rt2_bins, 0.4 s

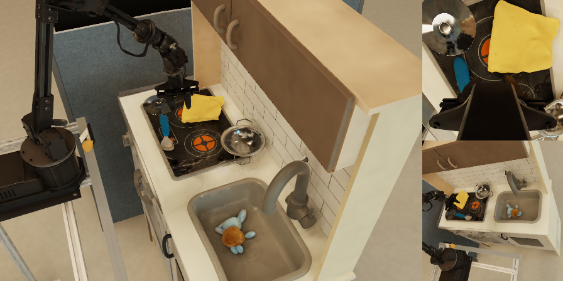R 295 124 131, 12 -3 -99, 94 -31 13, 30. Camera 92 -622 775, 25 66 -71, 93 -36 0

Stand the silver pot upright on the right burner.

0 147 86 129 124 115 136 115
